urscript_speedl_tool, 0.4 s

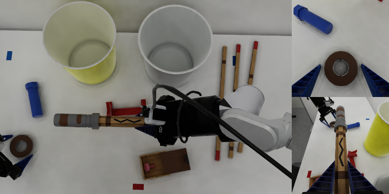R -20 813 133, -82 58 2, 2 0 100, 28. L -404 1011 86, 47 71 53, 75 0 -66, 94. Camera 1034, 0 97 24, 100 0 0

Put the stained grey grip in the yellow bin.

speedl(in_tool([0.000, 0.000, 0.000, 0.00, 0.00, 0.00]), a=5) # right
rq_move(225) # right
speedl(in_tool([0.109, 0.031, -0.068, -0.11, 0.27, -0.49]), a=5) # left
rq_move(117) # left
